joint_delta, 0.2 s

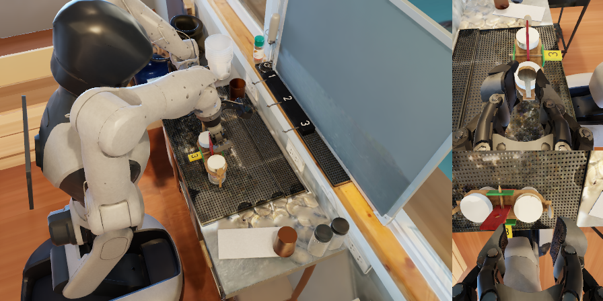R joints 90 -91 -56 -110 105 34 43, 346 -69 213, 22 -1 -97, -4 -100 0, 56. L joints -65 -47 81 -113 24 -40 46, 338 102 196, -4 -94 -35, -100 5 -2, 19. Camera 106 -749 1082, 22 58 -78, 93 -36 0

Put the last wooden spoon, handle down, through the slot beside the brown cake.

R500500500500500500500501 L508485509500503513516481
